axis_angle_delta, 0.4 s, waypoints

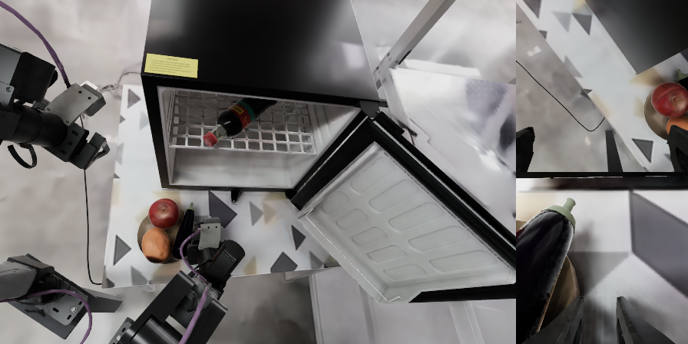R 312 -86 18, 60 53 -59, 61 -79 -9, 22. L 281 190 311, 48 -2 -88, -3 -100 1, 90. Camera 115 -163 871, 48 4 -88, 47 -85 22

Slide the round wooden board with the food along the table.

right position: -2.3 4.5 0.1; rotation: 0.26 0.48 -0.84 2.4; gripper: 2.2
left position: 0.0 0.0 0.0
